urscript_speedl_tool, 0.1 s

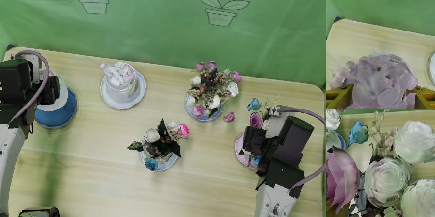R 265 912 261, 11 80 59, 98 0 -19, 67. L -325 900 402, -6 75 66, 100 0 9, 52. Camera 1081, 0 94 34, 100 0 0

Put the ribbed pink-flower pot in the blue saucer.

speedl(in_tool([0.000, 0.000, 0.000, 0.00, 0.00, 0.00]), a=5) # right
rq_move(183) # right
speedl(in_tool([-0.018, -0.010, 0.025, 0.00, 0.00, 0.00]), a=5) # left
rq_move(227) # left
